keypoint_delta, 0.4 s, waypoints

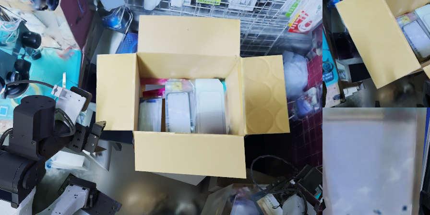R 416 1032 51, 28 96 -2, 49 -16 -86, 90. L -184 666 224, 28 73 63, 91 1 -42, 98. Camera 1054, 0 94 35, 100 0 0

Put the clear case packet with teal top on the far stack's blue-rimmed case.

R497475501503499497498501504 L501499500502502499493502501
